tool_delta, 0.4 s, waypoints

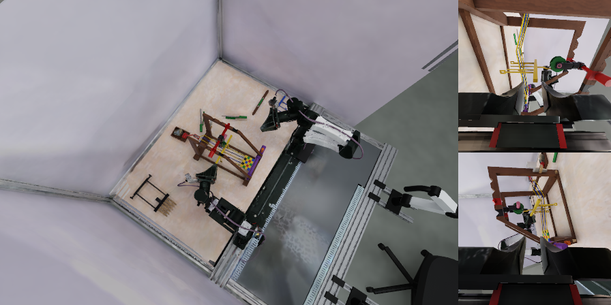R 186 1080 455, -94 31 -11, 30 95 10, 32. L -75 1160 259, 10 4 99, -2 -100 4, 38. Camera 1298, 1 96 28, 100 -1 0

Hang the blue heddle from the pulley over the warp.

R562572463448532508499 L481560444497509505501
